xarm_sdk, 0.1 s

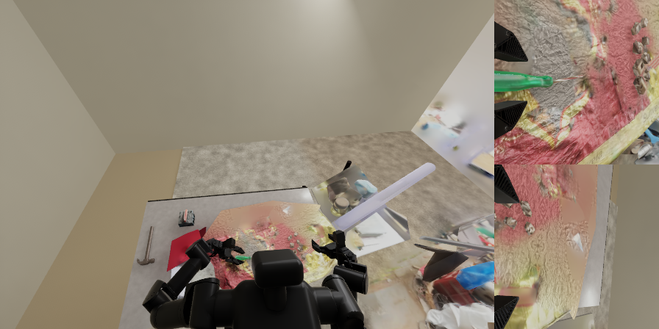R 369 -329 177, 77 24 -60, 28 -96 -2, 103. L 318 119 25, -4 -71 -70, -100 6 1, 49. Camera -117 77 1276, 71 0 -71, -1 -100 -1
right.set_servo_cartesian([369.0, -329.0, 177.1, -178.5, -53.2, 15.2])
right.set_gripper_position(850)
left.set_servo_cartesian([318.1, 119.5, 24.9, 179.5, -45.2, -92.9])
left.set_gripper_position(406)

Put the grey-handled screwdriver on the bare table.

left.set_servo_cartesian([319.1, 119.5, 24.6, 180.2, -45.1, -93.8])
left.set_gripper_position(74)
